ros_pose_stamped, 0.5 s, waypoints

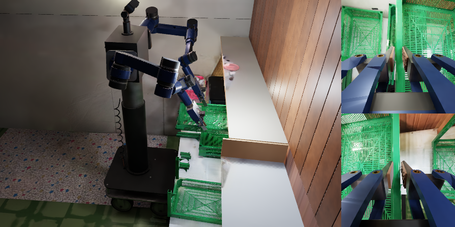R 445 -219 297, 49 12 -86, 2 -99 -13, 14. L 441 33 300, 50 -9 -86, 3 -99 12, 14. Base. Camera 434 -1658 1366, -11 82 -56, 99 13 0
right_pose: {position: {x: 0.4452, y: -0.2195, z: 0.2972}, orientation: {x: -0.965, y: 0.009, z: -0.255, w: 0.065}}
right_gripper: {position: 0.0140}
left_pose: {position: {x: 0.4407, y: 0.0333, z: 0.2998}, orientation: {x: 0.964, y: 0.029, z: 0.259, w: 0.052}}
left_gripper: {position: 0.0142}
base: {forward: 0.0000, left: 0.0000, turn_left: 0.000}

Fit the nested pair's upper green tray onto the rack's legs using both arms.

right_pose: {position: {x: 0.4461, y: -0.2189, z: 0.2972}, orientation: {x: -0.965, y: 0.009, z: -0.256, w: 0.065}}
right_gripper: {position: 0.0000}
left_pose: {position: {x: 0.4417, y: 0.0339, z: 0.2994}, orientation: {x: 0.964, y: 0.027, z: 0.258, w: 0.053}}
left_gripper: {position: 0.0000}
base: {forward: 0.0010, left: -0.0247, turn_left: -0.005}
